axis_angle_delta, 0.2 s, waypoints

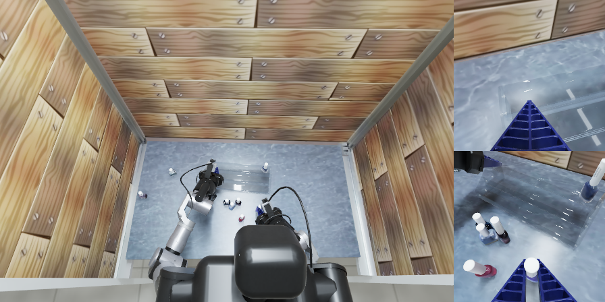R 336 -79 111, 71 38 -59, 47 -88 -1, 16. L 546 126 86, 81 -27 -51, -32 -95 0, 0. Camera 34 55 1302, 45 1 -89, -1 -100 -2

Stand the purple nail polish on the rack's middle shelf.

right position: 0.1 0.0 0.2; rotation: -0.45 -0.60 0.66 0.6; gripper: 0.0
left position: -0.2 0.1 -0.4; rotation: 0.26 0.95 0.18 0.7
